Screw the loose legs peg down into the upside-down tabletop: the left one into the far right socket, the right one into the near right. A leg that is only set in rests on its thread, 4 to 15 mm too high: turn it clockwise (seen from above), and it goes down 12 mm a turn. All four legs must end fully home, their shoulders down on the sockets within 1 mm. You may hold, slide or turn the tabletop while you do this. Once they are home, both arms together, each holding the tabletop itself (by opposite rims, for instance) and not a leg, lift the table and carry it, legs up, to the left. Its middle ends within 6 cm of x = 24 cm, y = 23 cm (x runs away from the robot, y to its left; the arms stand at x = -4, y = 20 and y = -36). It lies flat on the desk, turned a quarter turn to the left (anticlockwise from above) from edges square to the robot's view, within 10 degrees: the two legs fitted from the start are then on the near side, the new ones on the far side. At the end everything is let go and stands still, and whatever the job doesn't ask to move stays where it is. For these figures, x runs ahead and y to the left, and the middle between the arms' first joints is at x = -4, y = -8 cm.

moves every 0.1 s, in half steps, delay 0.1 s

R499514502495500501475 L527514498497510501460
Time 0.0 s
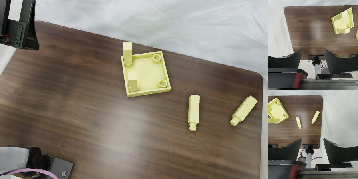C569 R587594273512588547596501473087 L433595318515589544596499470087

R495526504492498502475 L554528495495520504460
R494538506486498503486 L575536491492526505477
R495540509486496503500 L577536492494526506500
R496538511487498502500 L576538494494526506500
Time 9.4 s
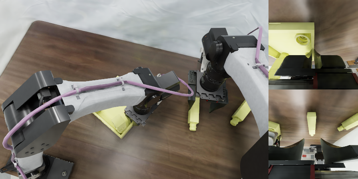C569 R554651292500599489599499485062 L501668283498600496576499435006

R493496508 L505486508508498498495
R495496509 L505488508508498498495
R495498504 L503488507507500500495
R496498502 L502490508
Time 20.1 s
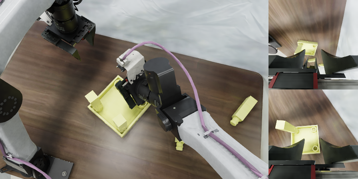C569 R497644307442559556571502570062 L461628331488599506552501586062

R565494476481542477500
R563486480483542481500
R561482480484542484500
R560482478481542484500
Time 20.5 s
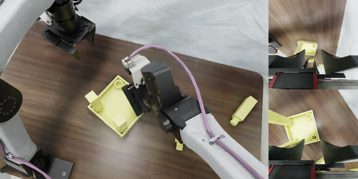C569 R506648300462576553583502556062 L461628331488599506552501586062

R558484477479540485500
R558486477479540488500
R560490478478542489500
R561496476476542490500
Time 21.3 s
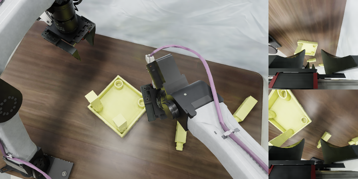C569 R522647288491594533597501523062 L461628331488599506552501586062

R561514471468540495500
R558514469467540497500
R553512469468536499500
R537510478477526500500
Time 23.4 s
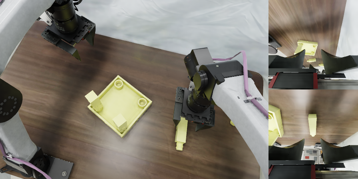C569 R542650277498600493598501479062 L461628331488599506552501586062

R503502495
R501502494
R501502494
R500502496
R500502496
R500502496
R500502496
R500502496
R502502497
hold
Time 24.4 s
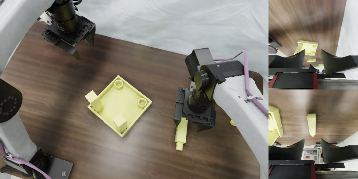C569 R542650277498600493598500478062 L461628331488599506552501586062

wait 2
R498514499485498502500
R497528498468496507500
R494548506470496508500
R492556516482496510500
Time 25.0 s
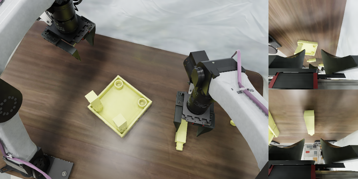C569 R542654274498597478598497478062 L461628331488599506552501586062

R492556516495496509500
R492558516503496507500
R496552507
R499544497
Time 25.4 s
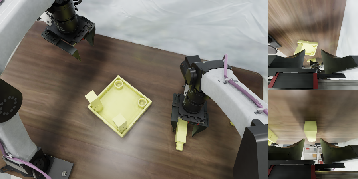C569 R542664275495596473598499479062 L461628331488599506552501586062

R498526499
R499514502
R498506503502498501460
R497506505502498501460
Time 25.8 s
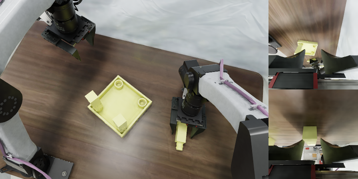C569 R542668274495596472598499479053 L461628331488599506552501586062

R499506506502498501460
R499506506502498501472
R499504506502498501472
R500504504500500500472
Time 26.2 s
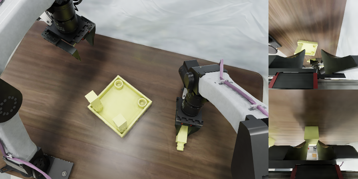C569 R542668274494596472598500480030 L461628331488599506552501586062

R499466506503498499490
R499428506
R490410517515490498490
R480406534534482497490
R474416540544474496490
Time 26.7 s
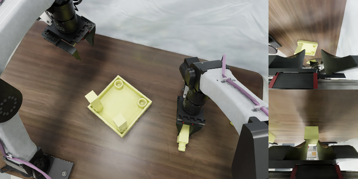C569 R541663274495595471598500481030 L461628331488599506552501586062

R470428538547470495490
R473444537547468495490
R475450534547468495490
R478452524544468496490
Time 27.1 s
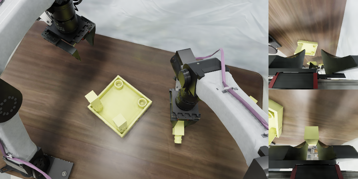C569 R536655280497600492600502496030 L461628331488599506552501586062

R480456518544468496490
R480458518543468498490
R479456515542468500490
R479456515541468501490
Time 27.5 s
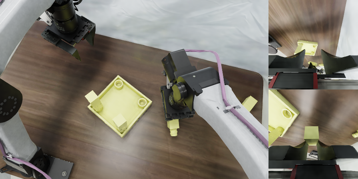C569 R531652285495599515599503514030 L461628331488599506552501586062

R477456514540468503490
R477456514539468505490
R476458513540468507490
R474458512539468509490
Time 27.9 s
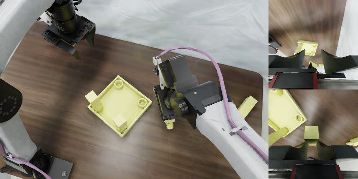C569 R526649290487593534595502530030 L461628331488599506552501586062

R471456510538466511490
R467456508536464514490
R465458507535464516490
R464458506534464518490
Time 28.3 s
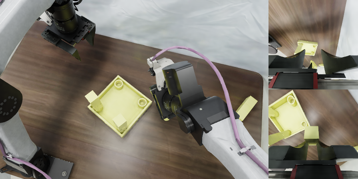C569 R522646294475583550590500544030 L461628331488599506552501586062

R464458506534464520490
R463458508533462522490
R461458507532462524490
R454462515530464525490
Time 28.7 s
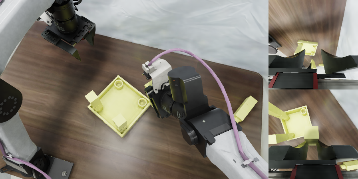C569 R516643298457569558580499560030 L461628331488599506552501586062

R445464518529464526490
R434474528524466526490
R430496531516468524490
R433510527509472520490
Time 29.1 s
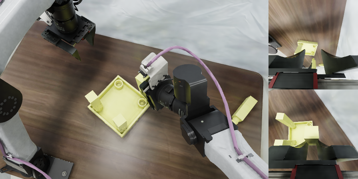C569 R507638305439550561569497572030 L461628331488599506552501586062

R431502529509474520490
R430488531511476521490
R436476534512480519490
R439466529512482519490
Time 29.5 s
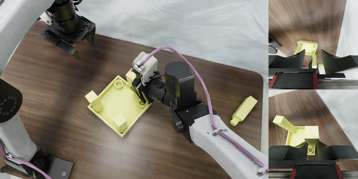C569 R499644311429542556561499579030 L461628331488599506552501586062

R449462519510486515490
R456464516506488513490
R459464515506490513490
R459464518506490513490
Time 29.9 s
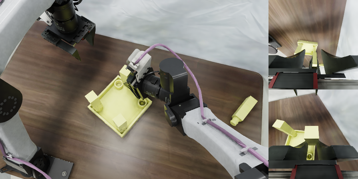C569 R494644315423536553557499582030 L461628331488599506552501586062

R462466512504492512490
R465466512504492512490
R465464512504492512490
R466464514504492512490
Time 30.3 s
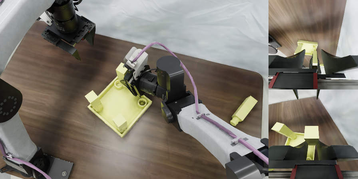C569 R491644317421533552554499584030 L461628331488599506552501586062

R468466511504492512490
R473466507504494509490
R476466502502496508490
R479464504503496507490
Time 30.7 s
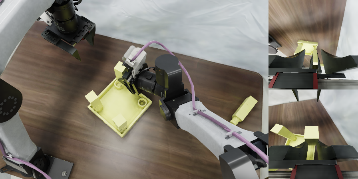C569 R489645318419531550553499585030 L461628331488599506552501586062

R479462504503498507490
R481462505503498507490
R482464503503498507490
R486472503501498505490
R491480499
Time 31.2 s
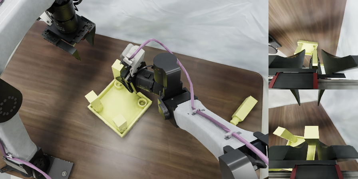C569 R487642319418529550552499585030 L461628331488599506552501586062

R496486500
R499490497
R501492498
R500492500
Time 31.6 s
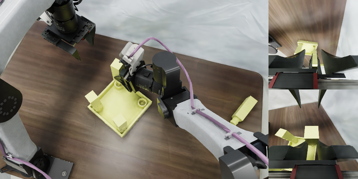C569 R486641319418528549551501586030 L461628331488599506552501586062

R500492500
R500492500
R500492500
R500492500
R500492500
R500492500
R500494500
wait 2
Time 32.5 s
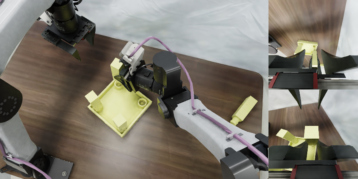C569 R486640319418528549551500586030 L461628331488599506552501586062

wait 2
R498510499
R496518500
R497518498
R498528499
R499538497496502495490
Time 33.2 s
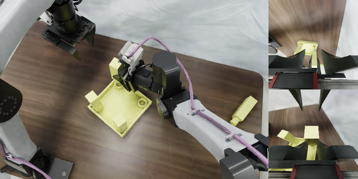C569 R485639319417526549551499586030 L461628331488599506552501586062

R499544497494502494490
R499552497494502494490
R503558499494504494490
R505560499491504495490
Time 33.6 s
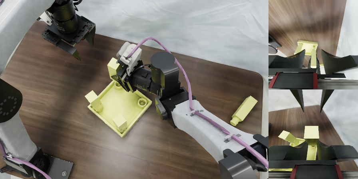C569 R484638318416525549550498587030 L461628331488599506552501586062

R508566498488504493490
R509564496488504493490
R509562496490504494490
R509560496490504494490
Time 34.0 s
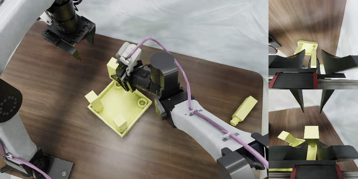C569 R484639319416524549550497586030 L461628331488599506552501586062

R509562496490504494490
R509556493490502494490
R508534495493502496490
R505510499
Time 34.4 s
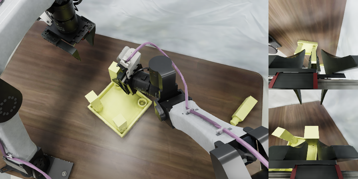C569 R485646318418528549551500586030 L461628331488599506552501586062

hold
hold
hold
hold
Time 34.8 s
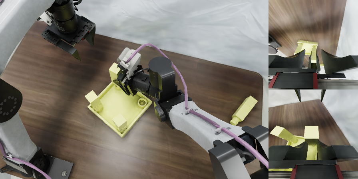C569 R485647318418529549551500586030 L461628331488599506552501586062

hold
R499504502
R497508501
R498516499
R500524500
R501530498
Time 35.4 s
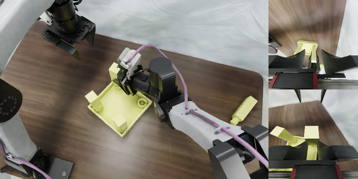C569 R485647318418528549551499586030 L461628331488599506552501586062

R500528500
R501526498
R501528498
R502532497
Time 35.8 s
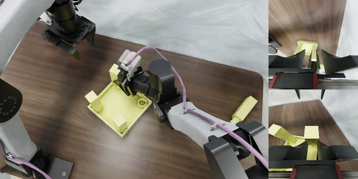C569 R485649318418527550552499586030 L461628331488599506552501586062

R502536497493500496490
R501534494493500496490
R500526496495500497490
R500518496
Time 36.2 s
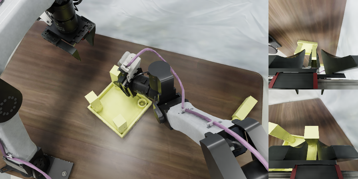C569 R485651319418528550552499586030 L461628331488599506552501586062

R500518496
R500518496
R500518496
R500516496
R500516496
R500516496
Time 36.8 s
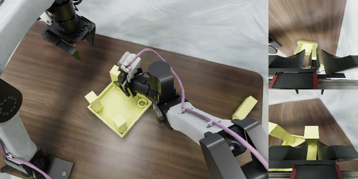C569 R485651319418528550552499586030 L461628331488599506552501586062

R500514496
R500514496
R500514496
R500514496
R499506497498500499534
R500500500500500500534
R524486487499500495527
R543448479501502494500
R558414477507502492500
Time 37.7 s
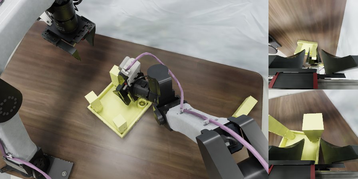C569 R487658315419536547552503586062 L461628331488599506552501586062

R548408489511502497500
R552404503515508498500 L527502486498500496500
R557414502511512493500 L554506472495500492500
R568418499509518489500 L575508461494500490500
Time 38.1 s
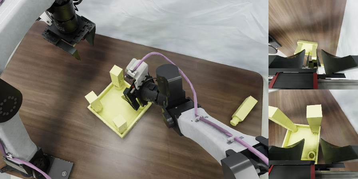C569 R495655309424545546554505584062 L462628331488599506552501585062

R567418512511524490500 L587508452494498487500
R566424518511526490500 L590506451493496484500
R562434521509528489500 L585502455495494485500
R544438524513522494500 L561498469496494488500
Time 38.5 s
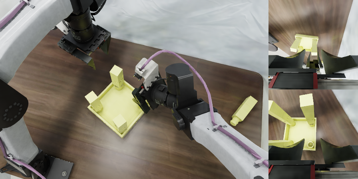C569 R505653306433556550562505578062 L474631324493600502554502584062

R546432525511524493500 L554498472497492489500
R552432522507526492500 L550500474497494489500
R555426528509528493500 L551500472496496491500
R537416539517522499500 L539498477497496493500
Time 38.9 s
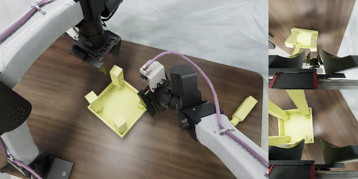C569 R513656303444566551570505571062 L482631320497600501553501585062

R528410542520522502500 L524498487499496495500
R526412539519520504500 L516498493499496495500
R527412537517520503500 L512498496
R524412538517518503500 L510498494
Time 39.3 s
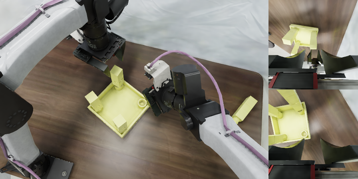C569 R518656303452571552576503565062 L485631318499600500552501585063

R520412540518518506500 L510498494
R520412540519516507500 L508500495
R521414538519516507500 L506500494
R517414538519514507500 L504498498
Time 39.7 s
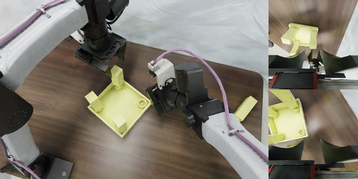C569 R522655303458574552579502561062 L486631318500600499551501586063

R510414538521512508500 L501496498
R505414538523510509500 L500496500
R502414536523508509500 L500496500
R502416536523508509500 L500496500
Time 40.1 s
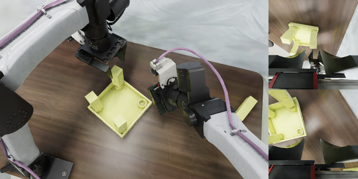C569 R523655303460575553581502559062 L486631318500600499551501586063

R501416538523506509500 L500496500
R499416537523506509500
R499426530521506508500
R500456516511504504500
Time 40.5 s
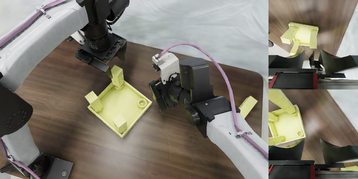C569 R523648307459570558582500557062 L486631318500600499551501586063

R500486507
R502500504
hold
hold
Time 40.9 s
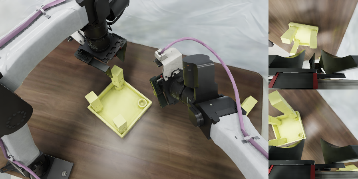C569 R523644308459568561583499556062 L486631318500600499551501586063

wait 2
R529504494491512495500 L501518498
R560504489481524489500 L502536497
R555500493485522491500 L500534493
R562494497486526492500 L496540491498500503500
R569496490480528490500 L498546492
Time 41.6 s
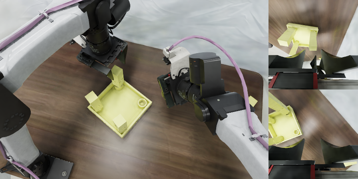C569 R531645306468575558588500548062 L487635317501600500552499585063

R556498492485524491500 L496540491
R560498496485526491500 L495532492
R568504487477530491500 L496528495
R558508493481524493500 L496522495
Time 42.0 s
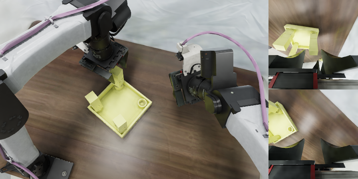C569 R541643304480582554594500535062 L487640317501600501552499585063

R562512493478526494500 L496514495498500503460
R568514487473528495500 L497506498499500502460
R555514491479524497500 L498506499499500502460
R559512491479526497500 L496506500499500502471
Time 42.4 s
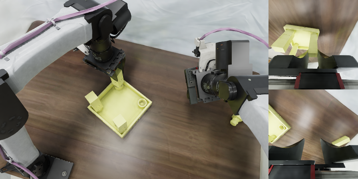C569 R552643303490588546598500520062 L487642316501600500552499585030

R565514485472528497500 L496506500499500502472
R555516491478524498500 L497506498499500502472
R559520491478526498500 L497506498
R564522482472528500500 L497506498
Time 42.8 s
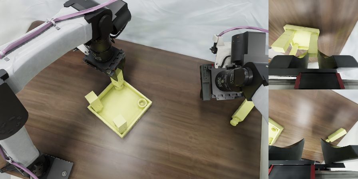C569 R563643301498593536600500506062 L487642316501600500552499585030

R554520488477522500500 L498506499
R558524488477524500500 L499508502499510502490
R563522484473526502500 L501512505497518501490
R554522488477522503500 L503512507497518501490
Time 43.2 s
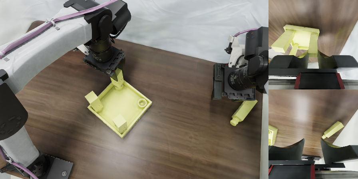C569 R573645299501597524600501492062 L487642316501600500553499585030

R559524486476526505500 L503514507499556502490
R562524481471528506500 L503514507499592502490
R551522489476522505500 L505514508499586502490
R551526489478522506500 L503514507499592502490
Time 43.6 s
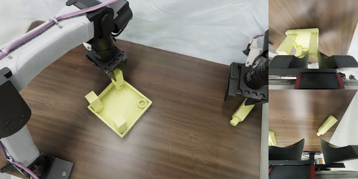C569 R584646297502599511597501476062 L487642316501600501573499568030

R546522485479520508500 L504512505498592503490
R547522488479520508500 L504512505498592503490
R535522488483516506500 L505512508499572502490
R524522491485512505500 L504514505499572502490
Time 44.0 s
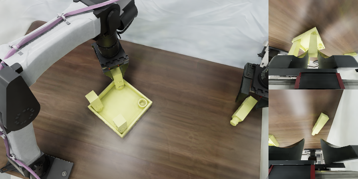C569 R593648296500600501593501464062 L487642316501600500594499533030

R520518491487510506500 L506514506499574502490
R520518491487510506500 L506512506499574502490
R518520490487508506500 L506512506499566502490
R512520491487506506500 L506512506499556502490
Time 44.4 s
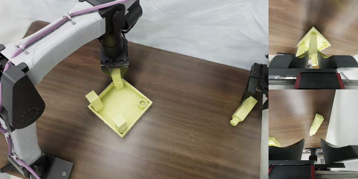C569 R597648295498600497591501459062 L486642316501600501600499500030

R504518493490504506500 L506514506499582502490
R501518494492502505500 L506514506499612502490
R497516493493502503500 L506514506498636503490
R497516493492500505500 L505514508500648504490
